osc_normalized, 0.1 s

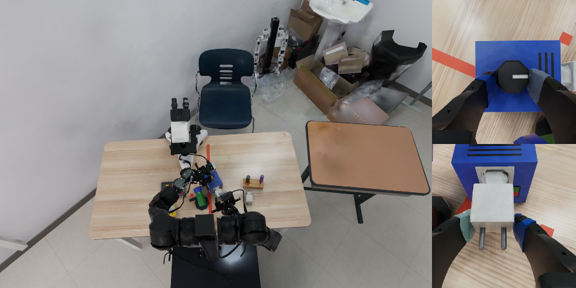R 267 -52 51, 80 35 -50, 40 -92 0, 36. L 361 -9 94, 25 -57 -78, -91 -41 0, 30. Camera -182 -38 1380, 51 0 -86, -4 -100 -2

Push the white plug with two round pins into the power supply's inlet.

[0.011, 0.001, 0.003, 0.000, 0.000, 0.000, 1.00, 0.000, 0.000, 0.000, 0.000, 0.000, 0.000, 1.00]
